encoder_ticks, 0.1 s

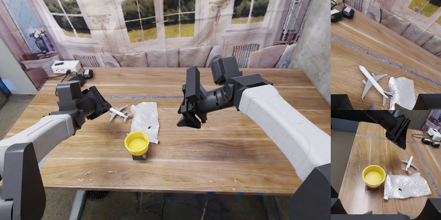R joints 15 115 109 -47 -50 -59, 444 -17 207, 16 84 -52, 98 -8 18, 44. L joints 7 114 82 3 12 -25, 556 265 134, 88 -9 -47, 16 -87 46, 33. Camera 40 18 669, 69 2 -72, 2 -100 -1
2223,3360,3287,1508,1484,1380,44,2127,3344,2978,2083,2181,1760,33

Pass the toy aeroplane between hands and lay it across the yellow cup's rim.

2212,3353,3296,1466,1439,1318,44,2084,3424,3090,1956,2037,1606,33
